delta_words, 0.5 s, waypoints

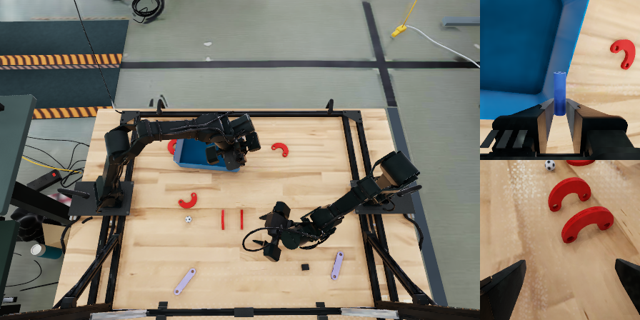R 72 988 176, -78 61 15, 30 14 94, 79. L 4 941 431, 32 94 6, 93 -33 18, 13. Camera 1036, 1 92 40, 100 -1 0

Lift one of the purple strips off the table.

R right 19 up 1 near 26 tipnear 7 cw 11 tipright 4 close 7 L right 27 up 11 near 30 tipnear 7 ccw 7 tipright 10 close 13
